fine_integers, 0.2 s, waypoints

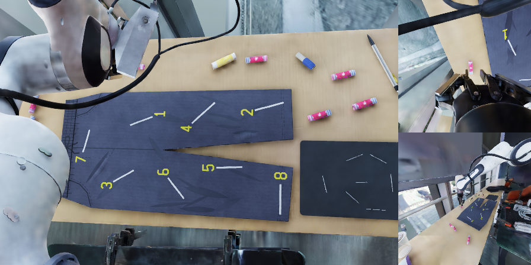R 760 137 54, 4 3 -100, -96 29 -3, 36. Camera 454 -191 850, 17 18 -97, 5 -98 -17
76029,13716,5389,-18391,24840,-77,3632

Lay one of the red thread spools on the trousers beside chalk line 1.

76885,13515,3871,-20119,23798,-335,3607
